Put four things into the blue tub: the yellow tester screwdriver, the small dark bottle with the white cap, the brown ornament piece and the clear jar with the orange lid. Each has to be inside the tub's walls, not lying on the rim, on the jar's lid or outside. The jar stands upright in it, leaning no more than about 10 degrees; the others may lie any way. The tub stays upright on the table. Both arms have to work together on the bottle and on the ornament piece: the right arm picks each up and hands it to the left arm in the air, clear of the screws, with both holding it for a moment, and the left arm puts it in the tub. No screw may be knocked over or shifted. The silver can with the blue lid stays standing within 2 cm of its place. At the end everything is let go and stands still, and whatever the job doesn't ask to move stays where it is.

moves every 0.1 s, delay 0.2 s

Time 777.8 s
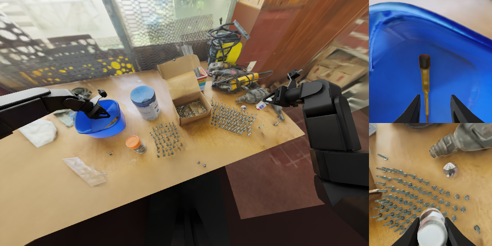C560 R597596338473581552594534495026e620581238 L394620332522595522575498434033e373533258

R477493490501497504490 L512470498504505497500
R474493491501497505490e505495498 L517475497504505497500
R468495489499497508490e505495499 L524477494503505496500
R465494486499495505490 L530473491504506496500
R477494491501498504490 L519479495504505498500
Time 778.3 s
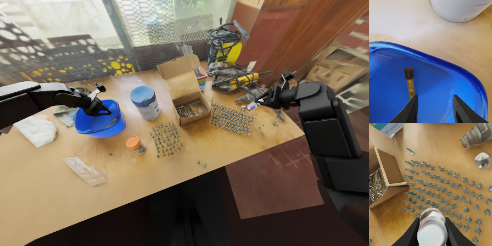C560 R583593332463579549590543499026e621580237 L405609330532592524569495428036e371529254

R474495491501497506490e502498501 L522482494503505497507e497499491
R467497489499497508490e501499502 L527483493503504496507e498501492
R465495487499496506490 L536484488503506495505
R476493493501498504490 L525494485501506497500
R472493493501497506490 L524495486501505497500
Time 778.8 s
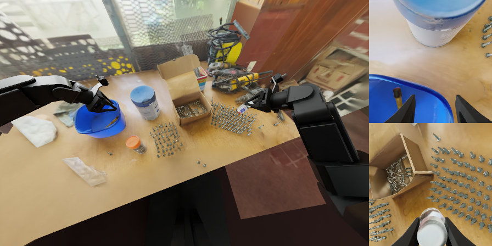C560 R569590327454575548585552501026e621580238 L418599329539588528563496423041e370528251

R467494492500497507490e495504506 L526493486501504497500
R462492491501497508490e493505508 L535489484502506496500
R473493493501496505490 L525493487501505497500
R473489496502497506490 L526493487501505497507
R468491496501498507490 L530492487502505496507
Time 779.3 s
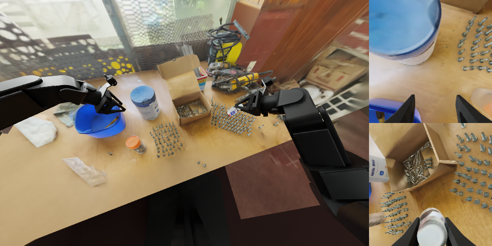C560 R555589322445570545580560504026e617583239 L431594325546584528557496418042e370528251

R460488494502497509490 L539490484502508495500
R471488498503497507490 L530494487501506496500
R473488498503497506490e490506511 L530494488501506496500
R470490498502498507490e487507512 L532492487502506496500
R461488494502496508490 L540490485502507495500
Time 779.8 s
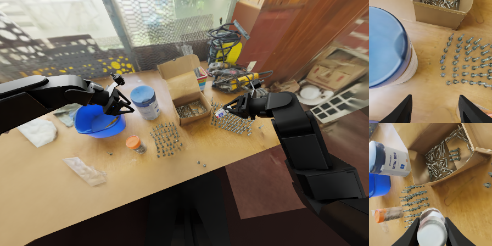C560 R542587319436563544572569505026e610589241 L443590322552581528552496414048e370530253

R470489497501497506490 L531493487501506496500
R473489498502497506490 L529493488501506496507e504513504
R473488499502498506490 L530491489502505496507e505514505
R466490496502498508490 L540489486503507494504
R473490497502497506490 L530493486502506496500
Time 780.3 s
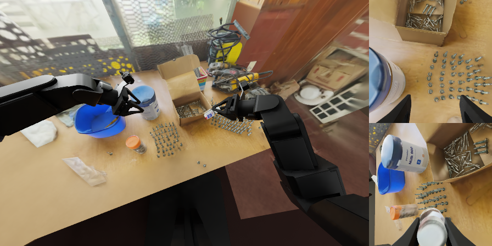C560 R528585315428557540564576507026e604593244 L458585319560575526545495411053e372533256

R483493499501499504490 L527493488502505497500
R486494500502499503490 L530492489502505497500
R483493499502499504490 L539489486503508495500
R486494499501499503490 L529490489503507496500
R493496500 L526491490503505497507
